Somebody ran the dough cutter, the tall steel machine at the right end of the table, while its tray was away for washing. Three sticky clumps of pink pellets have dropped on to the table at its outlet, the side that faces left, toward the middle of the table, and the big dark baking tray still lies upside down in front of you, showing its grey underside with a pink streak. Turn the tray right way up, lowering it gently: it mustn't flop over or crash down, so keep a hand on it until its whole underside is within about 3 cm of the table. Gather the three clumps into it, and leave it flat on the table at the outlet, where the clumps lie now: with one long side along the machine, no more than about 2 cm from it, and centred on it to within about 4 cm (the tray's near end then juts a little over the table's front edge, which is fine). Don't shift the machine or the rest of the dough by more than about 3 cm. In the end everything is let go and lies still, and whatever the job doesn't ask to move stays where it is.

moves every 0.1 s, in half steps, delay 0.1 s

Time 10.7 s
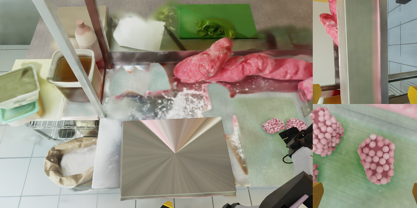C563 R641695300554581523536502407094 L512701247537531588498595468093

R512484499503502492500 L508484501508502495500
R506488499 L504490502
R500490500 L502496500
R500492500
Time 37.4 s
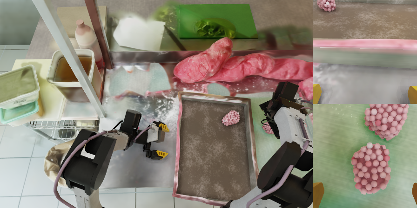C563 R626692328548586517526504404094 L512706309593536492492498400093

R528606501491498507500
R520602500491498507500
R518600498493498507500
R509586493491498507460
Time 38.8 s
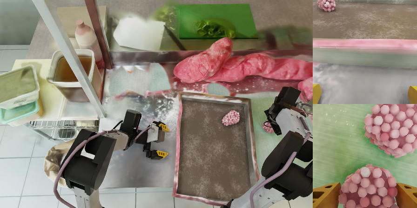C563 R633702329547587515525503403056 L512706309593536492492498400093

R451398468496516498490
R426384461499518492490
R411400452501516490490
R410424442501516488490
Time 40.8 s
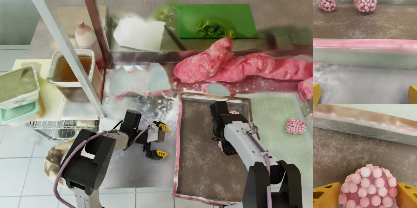C563 R581700306552585504506501400055 L512706309593536492492498400093

R502522482499504488490
R505514484497502488490
R507518483495502490490
R506524481493502491490
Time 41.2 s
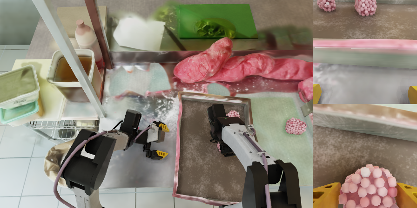C563 R580701306553584505506503400055 L512706309593536492492498400093

R506530481493504493490
R506536481493504493490
R506540481493504495490
R504546482493504495490
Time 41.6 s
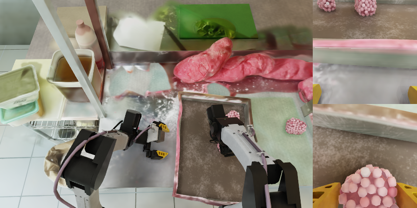C563 R580701306555584506506503400055 L512706309593536492492498400093

R502546482494504497490
R502546482494504499540
R503546484492504499540
R500542482492504501532
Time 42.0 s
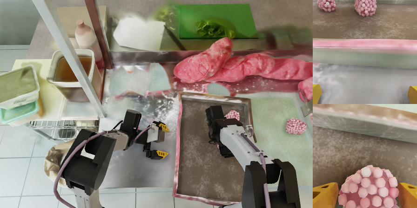C563 R580704306556583506507503400077 L512706309593536492492498400093

R503516484494504499500
R505502484496504498500
R504502482494504499500
R505500484494502499500
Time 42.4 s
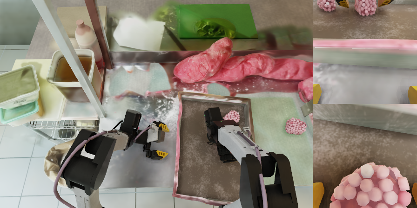C563 R580707306555583506506503400094 L512706309593536492492498400093

R505500484494502499500
R505498486494502499500
R503498488494500499500
R501498492
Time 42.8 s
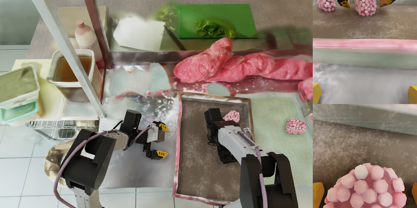C563 R580708305556583504505502400094 L512706309593536492492498400093

R502498496
hold
hold
hold
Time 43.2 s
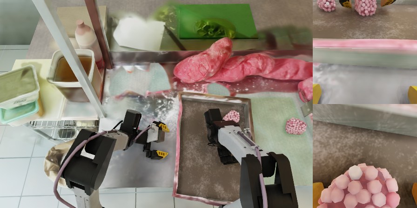C563 R580708304556583503505500400094 L512706309593536492492498400093

hold
R501462506
R503424508502502498500
R512392519
R521372528508502499500
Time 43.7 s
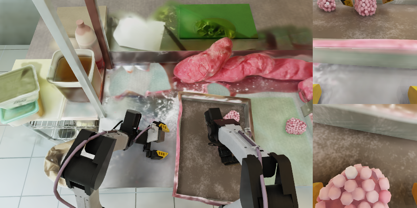C563 R581704304556583500505497400094 L512706309593536492492498400093

R547398526506504497500
R566430522500504496500
R572456521495504494500
R577472531497502494500
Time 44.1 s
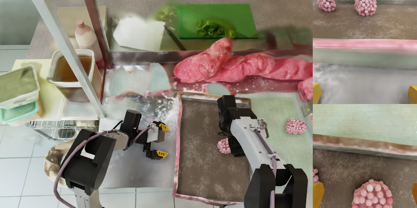C563 R588690308556583500499501400094 L512706309593536492492498400093

R578486541499500492500
R582500545499500492500
R585502554503500492500
R590496564507500491500
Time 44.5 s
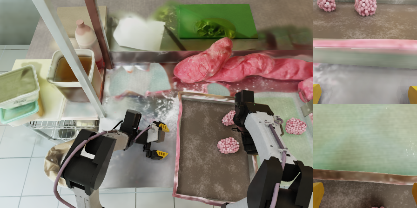C563 R602690309557582493493496400094 L512706309593536492492498400093

R591494568509500491500
R593494568509500491500
R592496566509500489500
R594498564509500489500
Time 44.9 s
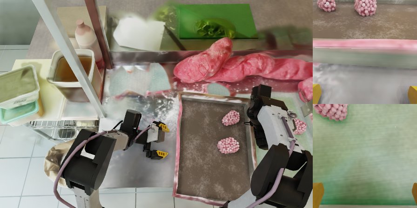C563 R614691314557582491490496401094 L512706309593536492492498400093

R594498564509500489500
R596498563509502489500
R592496562509502489500
R569494552509500489500
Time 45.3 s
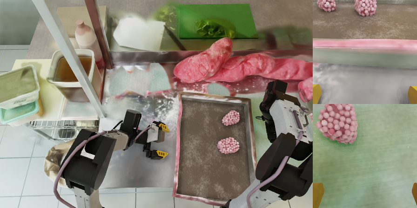C563 R627692319558581489486496401094 L512706309593536492492498400093

R558494545509498489500
R552494543507498491500
R554496543507500491500
R552498539507500491500
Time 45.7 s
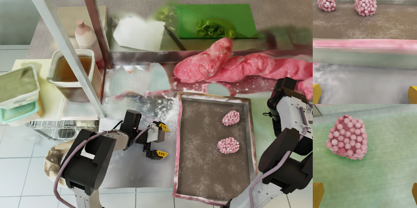C563 R635692323559580489485498401094 L512706309593536492492498400093

R543498532505500491500
R537496533505498491500
R535494533507498491500
R533496529505500491500
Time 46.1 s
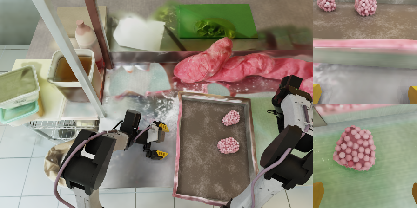C563 R640693325559580489484498401094 L512706309593536492492498400093

R535498529505500491500
R535498529505500491500
R526498524503500494500
R522496522503498494500
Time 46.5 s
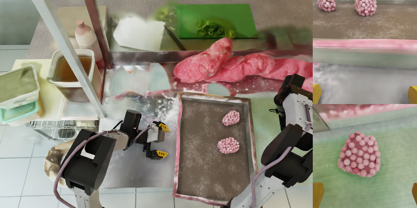C563 R643693326560579489483499402094 L512706309593536492492498400093

R516496521503498494500
R514498519503498494500
R514498519503498494500
R514498519503498494500
R514498517504498496500
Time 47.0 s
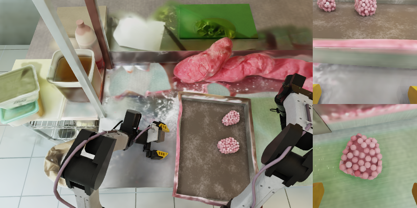C563 R643693327560579489483499401094 L512706309593536492492498400093

R509498513
R507496511
R507496509
R505498506
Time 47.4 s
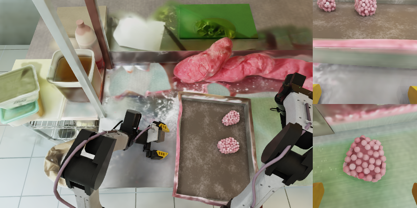C563 R645693328561578490484500401094 L512706309593536492492498400093

hold
hold
hold
hold
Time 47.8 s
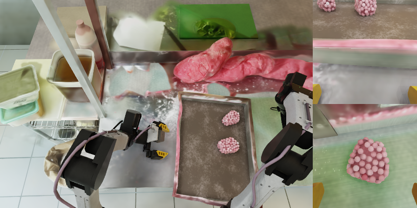C563 R645692329562578490484501401094 L512706309593536492492498400093

hold
R516520497500492500500
R530538495500484500500
R541556490500476500500
R544562494500470502500
R539554508504472502500
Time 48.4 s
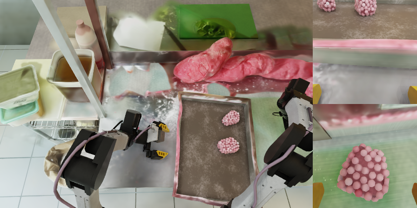C563 R650699326563577491489498401094 L512706309593536492492498400093

R534546521508476501500
R524550524508482501500
R516564519505486506500
R503554512503490506460
